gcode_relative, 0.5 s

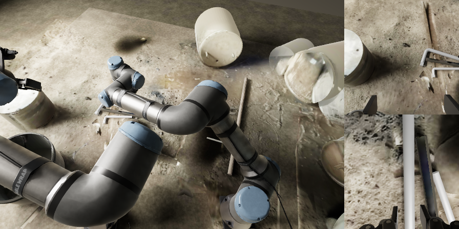R 592 255 67, -1 0 -100, -94 35 1, 33. L 375 534 435, 48 1 -88, 0 -100 -2, 88. Camera -124 4 996, 56 -2 -83, -1 -100 1

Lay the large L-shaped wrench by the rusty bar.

T1 G91 G1 X-0.5 Y-0.8 Z-2.2 A0.0 B0.0 C0.0 S33.2
